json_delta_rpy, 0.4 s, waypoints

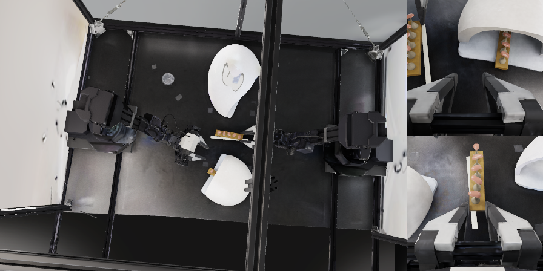R 8 -50 40, 8 80 -60, 100 -8 3, 23. L -67 89 55, -19 -77 -61, -97 24 1, 34. Camera -212 64 1488, 15 2 -99, 10 -100 -1

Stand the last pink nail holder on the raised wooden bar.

{"right": {"position": {"x": 10.8, "y": -38.7, "z": 5.0}, "rotation": {"roll": 0.6, "pitch": 0.0, "yaw": -9.8}, "grip": 0.00}, "left": {"position": {"x": -51.5, "y": 4.6, "z": -16.0}, "rotation": {"roll": -0.6, "pitch": -0.4, "yaw": -10.9}, "grip": 0.70}}
